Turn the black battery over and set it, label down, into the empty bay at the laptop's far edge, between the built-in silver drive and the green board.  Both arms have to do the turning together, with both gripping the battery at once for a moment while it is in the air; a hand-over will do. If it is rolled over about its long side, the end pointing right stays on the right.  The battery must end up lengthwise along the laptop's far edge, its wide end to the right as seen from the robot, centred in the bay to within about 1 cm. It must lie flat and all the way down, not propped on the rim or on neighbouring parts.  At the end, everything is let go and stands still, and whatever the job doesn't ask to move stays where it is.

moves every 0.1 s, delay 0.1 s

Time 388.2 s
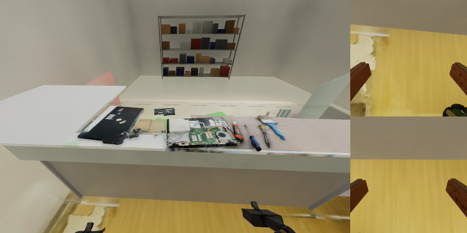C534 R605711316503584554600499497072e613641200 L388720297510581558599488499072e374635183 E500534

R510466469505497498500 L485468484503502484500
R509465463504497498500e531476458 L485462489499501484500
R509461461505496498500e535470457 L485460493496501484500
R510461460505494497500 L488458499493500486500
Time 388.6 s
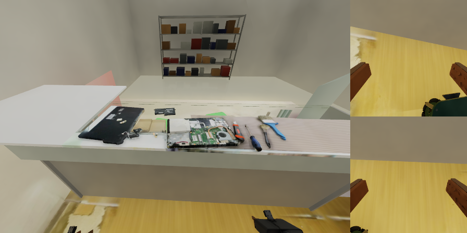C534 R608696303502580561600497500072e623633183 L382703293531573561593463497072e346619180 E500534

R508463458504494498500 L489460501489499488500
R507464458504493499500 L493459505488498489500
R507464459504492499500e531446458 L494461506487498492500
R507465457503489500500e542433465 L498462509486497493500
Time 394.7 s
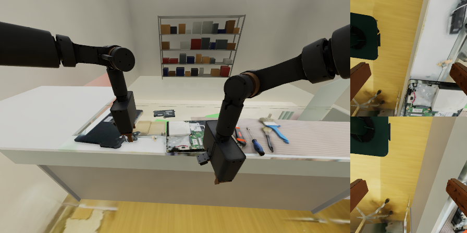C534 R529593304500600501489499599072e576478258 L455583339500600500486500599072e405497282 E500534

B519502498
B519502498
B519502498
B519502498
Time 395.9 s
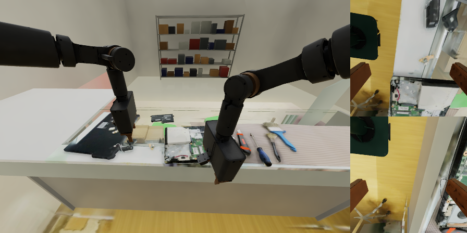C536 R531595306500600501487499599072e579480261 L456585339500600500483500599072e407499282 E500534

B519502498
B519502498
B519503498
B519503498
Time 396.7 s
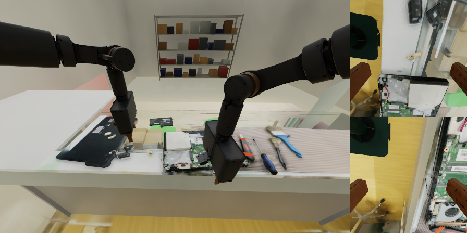C535 R529595306500600501488499599072e577481261 L455585340500600500485500599072e405500283 E500534

B519502498
B520502498
B520502498
B520503498
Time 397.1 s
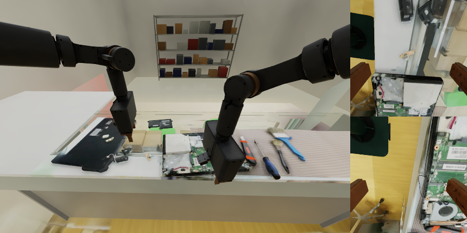C535 R529593306500600501488499599072e577479261 L454583340500600500484500599072e405498283 E500534

B519503498
B519503498
B519502498
B519502497
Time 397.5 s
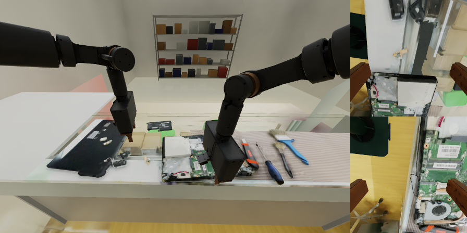C534 R530594306500600501488499599072e578479261 L455584340500600500484500599072e406498283 E500534

B519502497
B519502498
B519502498
B520502498
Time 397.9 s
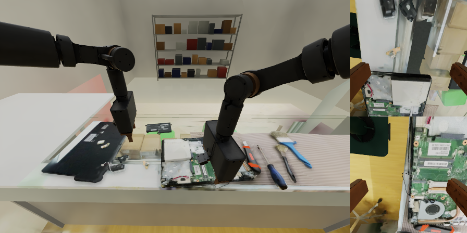C534 R530594307500600501488499599072e578480262 L455584341500600500484500599072e406499284 E500534

B520502498
B520502498
B519502498
B519502498
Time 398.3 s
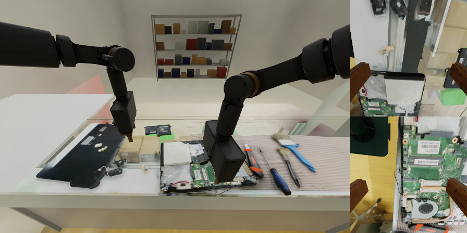C535 R532594306500600501489499599072e579480260 L458584342500600500486500599072e407499286 E500534

B519503498
B519503498
B519503498
B519502498
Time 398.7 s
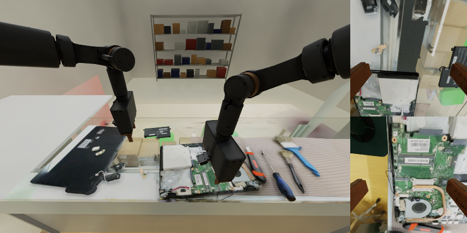C535 R530595303500600501488499599072e578481258 L456585337500600500485500599072e406500281 E500534

B519502498
B519502498
B520502498
B520502498
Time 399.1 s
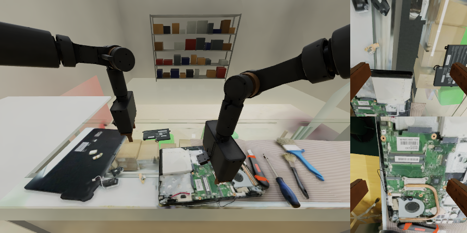C534 R531593307500600501488499599072e579479261 L457584341500600500485500599072e407498284 E500534

B520502498
B519502498
B519502498
B519502498
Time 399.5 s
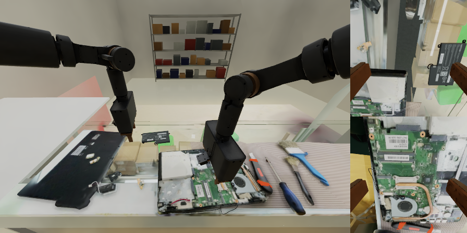C535 R529595304500600501489499599072e576480258 L454585338500600500485500599072e404499282 E500534

B519502498
B519502498
B519502498
B519502497
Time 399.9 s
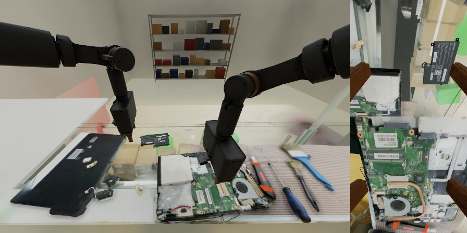C534 R531596310500600501488499599072e579481265 L457586345500600500484500599072e407500288 E500534

B520502497
B520502498
B520502498
B519502498
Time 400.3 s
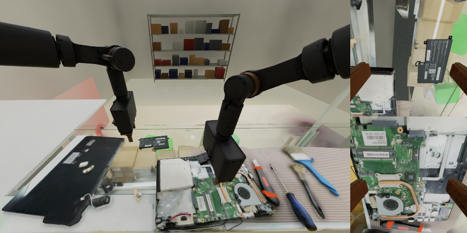C535 R530595307500600501489499599072e577480261 L456585342500600500486500599072e406499286 E500534

B519502498
B519502498
B519502498
B519501498
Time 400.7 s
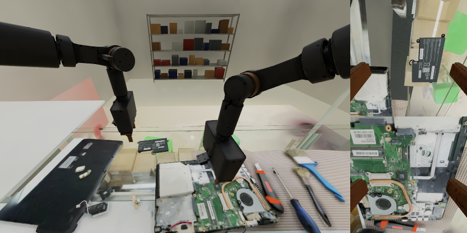C535 R532596307500600501488499599072e579481262 L457586342500600500485500599072e408500285 E500534

B519501498
B519501498
B515501498
B510501499
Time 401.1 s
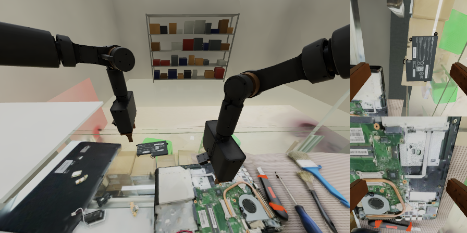C534 R531596307500600501489499599072e578481261 L457586342500600500486500599072e406500286 E500534

B505500499
hold
hold
hold
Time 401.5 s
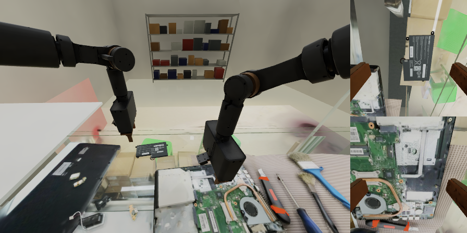C534 R530589304500600501489499599072e577474259 L456579340500600500486500599072e406495285 E500534

L501520507e502510508
L503563521500498500500e509534525
L505595524e513552534
L504582512e511546527
L501536502e505521511
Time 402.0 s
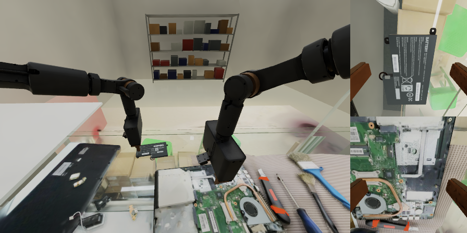C534 R530589305500600501489499599072e577474259 L457605347500600501484500599072e409506292 E500534

L500507500
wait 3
L501501500
L500502500
L500503500
L500502501
L500502501
L500502500
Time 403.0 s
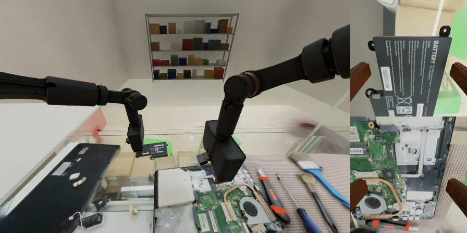C534 R530589304500600500489499599072e577474259 L458612348500600500483500599072e410511295 E500534

L500502500
L500503500
L500503500
L500502500e505498499
